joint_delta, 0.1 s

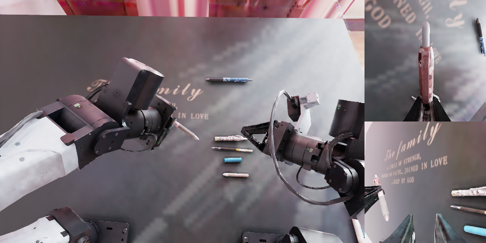R joints -7 54 27 -27 -48 22, 235 -134 129, 49 69 -54, 3 -63 -78, 21. L joints -33 73 45 -29 4 -90, 261 46 114, 42 -36 -83, 69 -46 56, 9. Camera 59 -11 557, 41 6 -91, 7 -100 -3

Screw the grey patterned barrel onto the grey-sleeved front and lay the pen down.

R527498536410575331501 L547545530355438498491
